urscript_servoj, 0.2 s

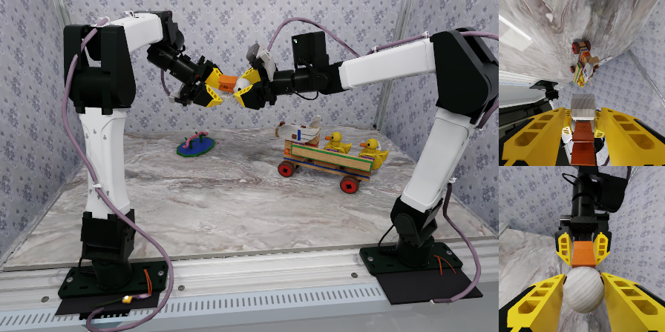R joints 35 85 64 8 -31 -31, 326 30 294, 39 90 -20, 87 -29 40, 47. L joints -14 108 111 -76 52 -82, 354 86 272, 0 -81 -59, 87 -29 40, 47. Camera -441 78 510, 86 -8 -50, -9 -100 0
servoj([0.6070, 1.4836, 1.1103, 0.1398, -0.5353, -0.5406]) # right
rq_move(125) # right
servoj([-0.2372, 1.8787, 1.9334, -1.3294, 0.9150, -1.4270]) # left
rq_move(125) # left

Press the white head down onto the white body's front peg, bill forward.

servoj([0.6033, 1.4773, 1.1036, 0.1388, -0.5375, -0.5458]) # right
rq_move(244) # right
